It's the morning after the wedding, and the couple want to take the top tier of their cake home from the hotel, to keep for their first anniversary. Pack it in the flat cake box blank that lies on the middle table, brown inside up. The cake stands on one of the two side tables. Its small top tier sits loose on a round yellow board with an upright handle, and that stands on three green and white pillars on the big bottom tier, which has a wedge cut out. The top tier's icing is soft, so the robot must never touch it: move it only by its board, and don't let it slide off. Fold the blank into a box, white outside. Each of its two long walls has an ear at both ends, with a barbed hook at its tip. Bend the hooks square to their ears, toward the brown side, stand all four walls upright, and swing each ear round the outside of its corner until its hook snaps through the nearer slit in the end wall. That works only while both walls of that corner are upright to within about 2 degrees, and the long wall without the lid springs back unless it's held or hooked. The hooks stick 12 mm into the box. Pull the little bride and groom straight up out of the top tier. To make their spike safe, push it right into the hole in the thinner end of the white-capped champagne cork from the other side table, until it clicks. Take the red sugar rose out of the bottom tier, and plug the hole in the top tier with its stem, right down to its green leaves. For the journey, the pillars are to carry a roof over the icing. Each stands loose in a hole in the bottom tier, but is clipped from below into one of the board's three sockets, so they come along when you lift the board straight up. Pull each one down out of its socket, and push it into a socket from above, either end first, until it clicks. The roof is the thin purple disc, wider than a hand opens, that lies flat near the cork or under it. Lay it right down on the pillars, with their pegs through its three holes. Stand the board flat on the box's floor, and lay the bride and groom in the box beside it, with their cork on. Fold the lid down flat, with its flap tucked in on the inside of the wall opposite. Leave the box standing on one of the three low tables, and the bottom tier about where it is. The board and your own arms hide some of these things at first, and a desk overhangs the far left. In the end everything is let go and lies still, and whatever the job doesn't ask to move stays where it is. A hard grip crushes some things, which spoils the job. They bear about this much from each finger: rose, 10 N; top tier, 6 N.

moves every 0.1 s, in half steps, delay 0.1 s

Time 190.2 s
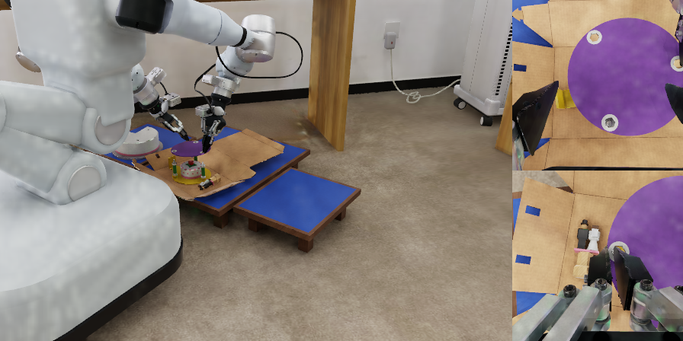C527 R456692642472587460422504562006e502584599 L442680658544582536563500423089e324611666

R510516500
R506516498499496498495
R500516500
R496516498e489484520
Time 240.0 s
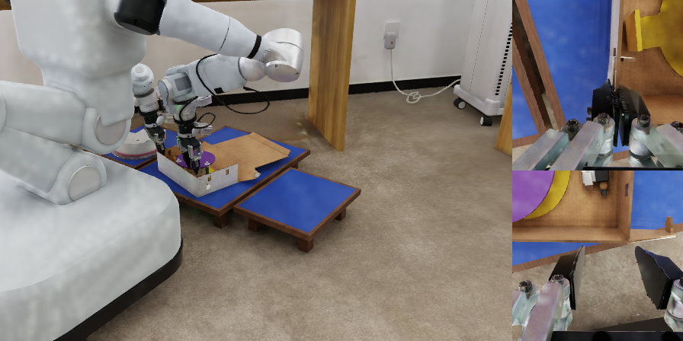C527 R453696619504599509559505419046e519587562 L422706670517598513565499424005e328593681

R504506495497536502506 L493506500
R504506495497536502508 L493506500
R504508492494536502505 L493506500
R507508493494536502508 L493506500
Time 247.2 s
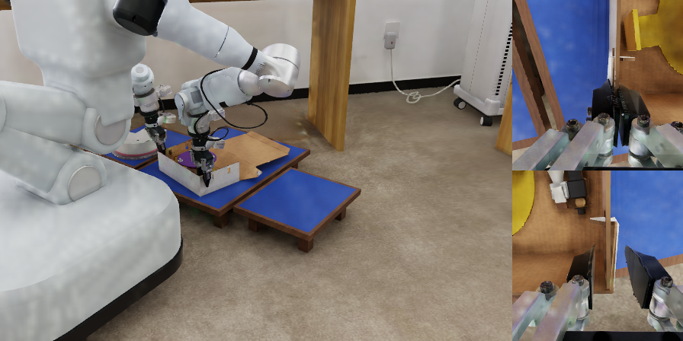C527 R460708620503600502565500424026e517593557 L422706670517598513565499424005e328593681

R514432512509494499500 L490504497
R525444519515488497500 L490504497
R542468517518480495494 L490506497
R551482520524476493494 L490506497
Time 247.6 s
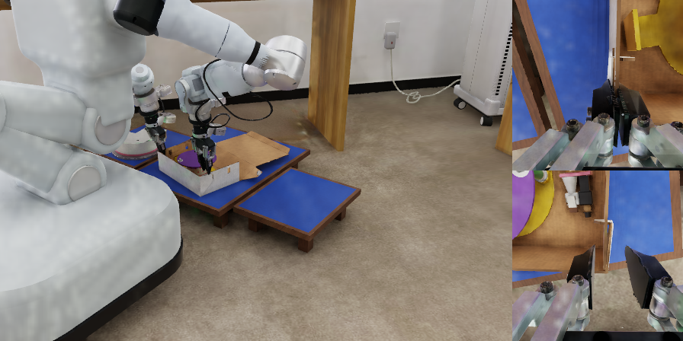C527 R464697625504599512572506431025e520587552 L422706670517598513565499424005e328593681

R558492516524476493491 L490504497
R555492512523474494494 L490504497
R558492516524474493492 L490504497
R559492514523476491495e504474433 L490504497
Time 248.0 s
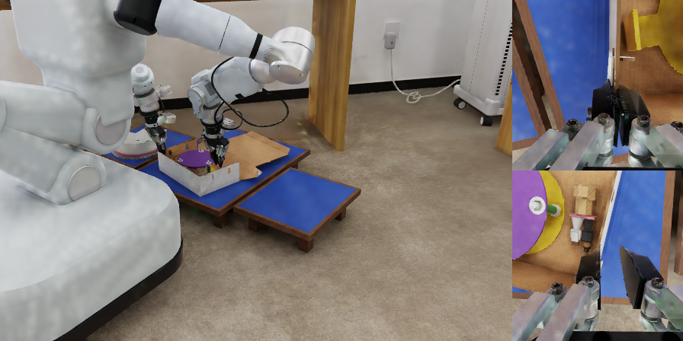C527 R474694631504595532584514448015e523580541 L422706670517598513565499424005e328593681

R560494512523476491494e500476434 L490504497
R558496513523476494500 L490504497
R561500513523476494500 L490504497
R563502517523478491500 L490504497
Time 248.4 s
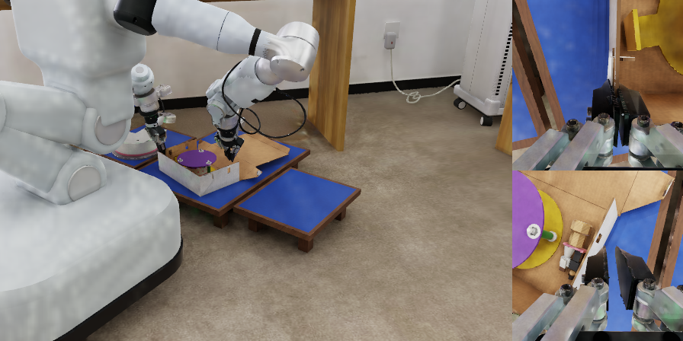C527 R484692636500587549593517469008e523575530 L422706670517598513565499424005e328593681

R565506520523478491492 L490504497
R563510524524476493492 L490504497
R567518526523476491500 L490504497
R567524526523476491500 L490504497
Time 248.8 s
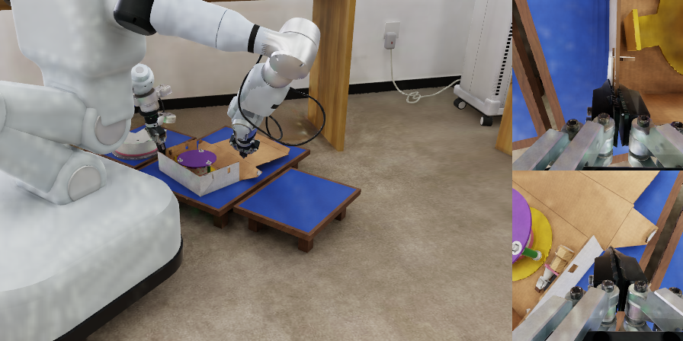C527 R494693642494576564598516490000e522574527 L422706670517598513565499424005e328593681

R564530531523476491500e495528511 L490504497
R563536534523476491500e493538522 L490506497
R564536538524478493500 L490504497
R564538538523478491500 L490504497
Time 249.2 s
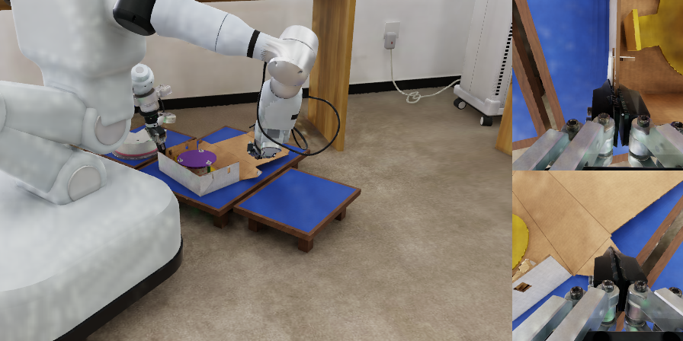C527 R504697650483564575599512512000e522579531 L422706670517598513565499424005e328593681

R544526520513486494500 L490504497
R538524519511488495500 L490504497
R536520526517484496500 L490504497
R541524527515486494500 L490504497
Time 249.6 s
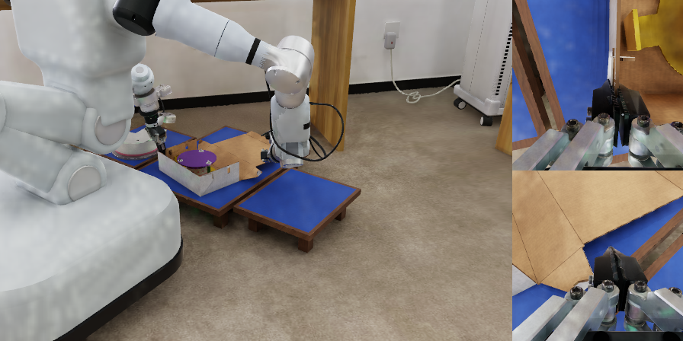C527 R511701655476555580597506525000e520586538 L422706670517598513565499424005e328593681

R529518514507494495500 L490506497
R524512513505494497500 L490504497
R519508513508492497500 L490504497
R523510515508494497500e483536517 L490504497
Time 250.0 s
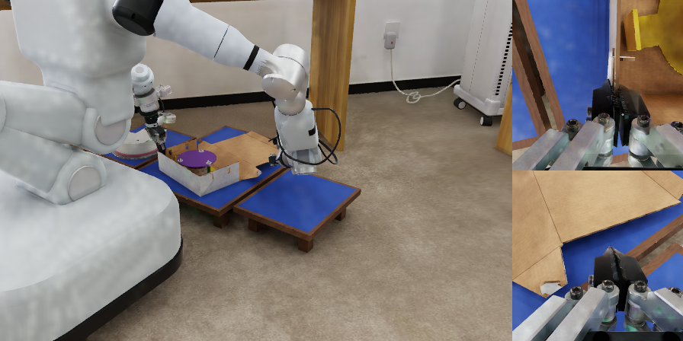C527 R515704658472551581595502532000e518592544 L422706670517598513565499424005e328593681

R517510510506494498500e482534513 L490504497
R517508510506496498500 L490506497
R517508510506496498500 L490504497
R517506510506496498500 L490504497
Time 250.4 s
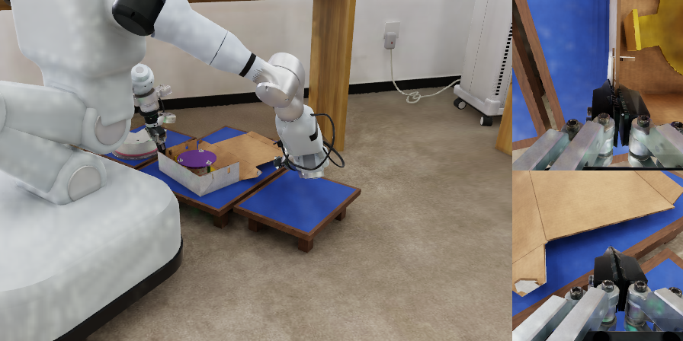C527 R517705660468548582593500536000e515597548 L422706671517598513565499424005e328593681

R516508508506496498500 L490504497
R512504506 L490504497
R507504503 L490506497
R504498502e497506492 L490504497
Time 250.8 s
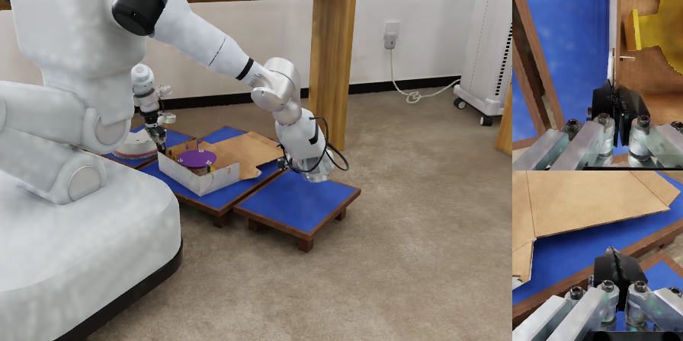C527 R519706661467546582593498538000e513601551 L422706671517598513565499424005e328593681

Re497504490 L490504497
R503498500 L490506497
L490504497
L490504497
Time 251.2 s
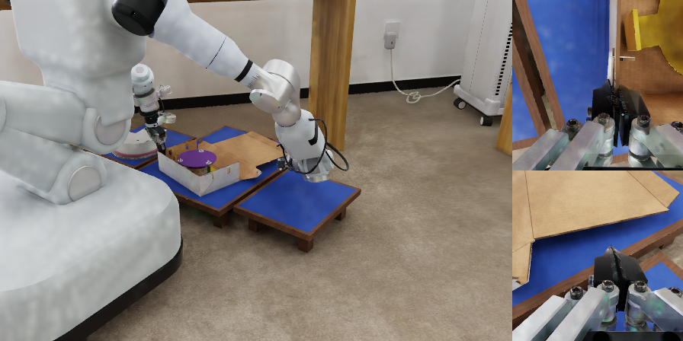C527 R519706661467546583593499538000e512601550 L422706671517598513565499424005e328593681

L490504497
L490504497
L490504497
L490506497
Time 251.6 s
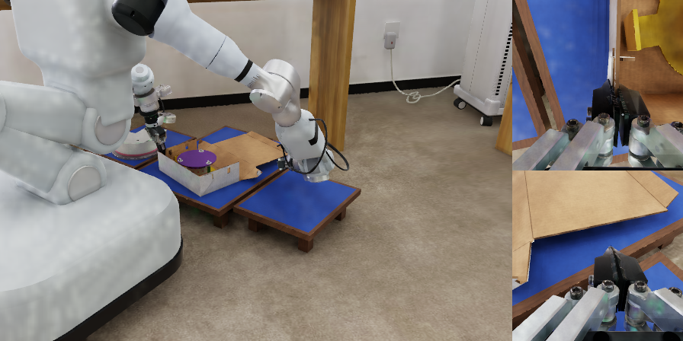C527 R519706661467546583593498538000e512602551 L422706671517598513565499424005e328593681

L490504497
L490504497
L490504497
R491514521 L490504497
R484526543 L490504497
R473532558 L490504497
R474532557 L490506497
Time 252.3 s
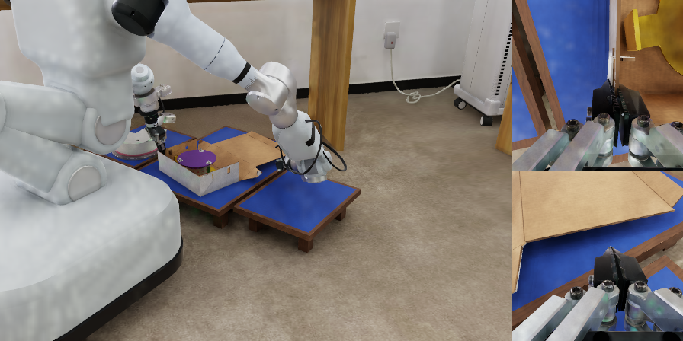C527 R516710668467546583592498538000e508606557 L422706671517598513565499424005e328593681

R479528549 L490504497
R480520544 L490504497
R481510538e475520523 L490504497
R480504534 L490504497
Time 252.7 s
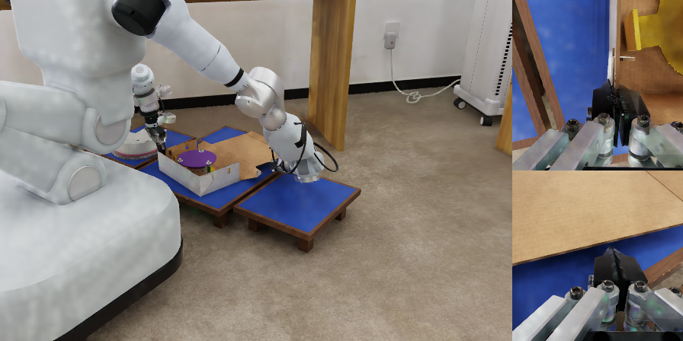C527 R512715676467547582592498539000e502610565 L422706671517598513565499424005e328593681

R487488526 L490504497
R485480520 L492506496
R482466513 L492504496
R478458511 L492504496
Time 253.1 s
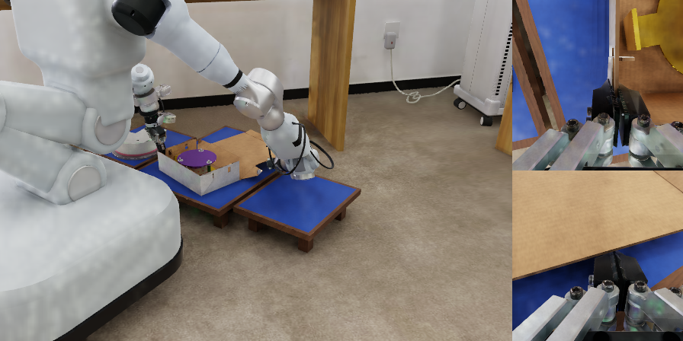C527 R511713678469547583593498536000e504610563 L422706671517598513565499424005e328592681

R475456506 L492504496
R472456505 L492504496
R468454500 L494504495
R468452496e523478452 L494504495
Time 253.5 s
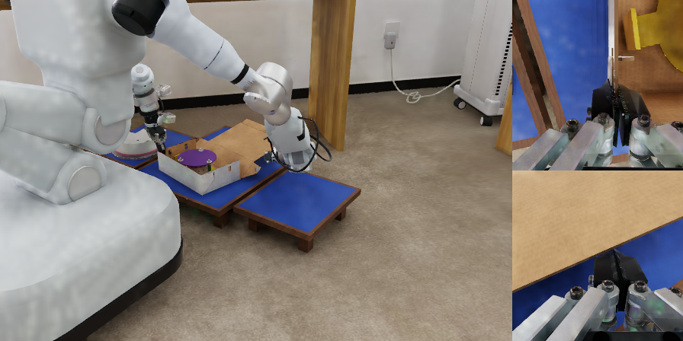C527 R508706678469547583593498536000e509604556 L422706671517598513566499424005e328592681

R464452491e520478449 L494504495
R464450491 L494504495
R460452489 L494504495
R459454487 L494504495
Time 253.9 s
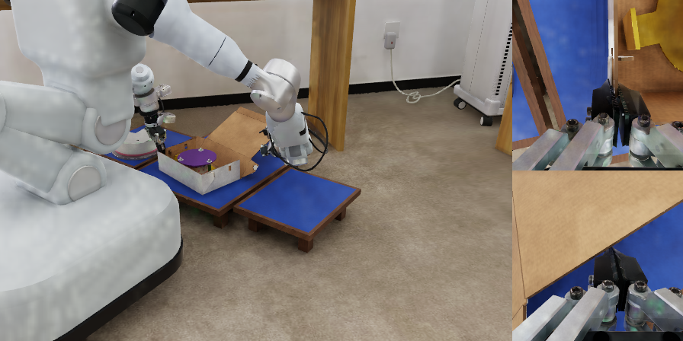C527 R504699674469547583593498536000e513599547 L422706671517598513566499424005e328592681

R457458484 L494504495
R454460483 L494504495
R453464482 L494504495
R452468480 L494504495
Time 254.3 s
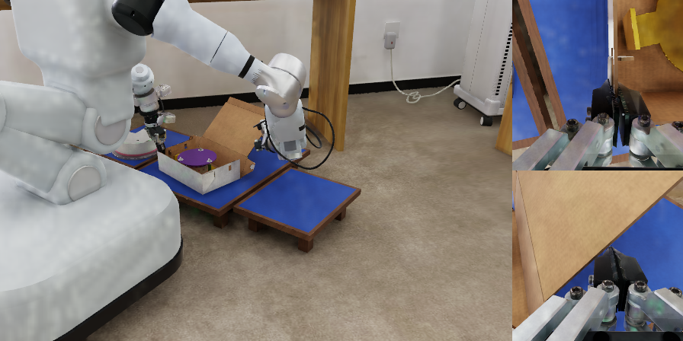C527 R499692670469547583593497536000e516594539 L422706671517598513566499425006e328592681

R452474480 L495504493
R452476480 L494504492
R453480482 L494504495
R454484483 L495504493
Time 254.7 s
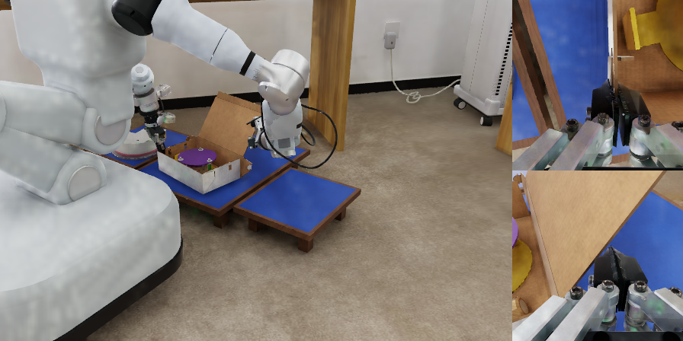C527 R494689665469547583593497536000e517591534 L422706671517598513566499425006e328592681

R458488486 L494504492
R459490487e495502482 L495504493
R481488494e495502486 L495504493
R503486500 L495504493
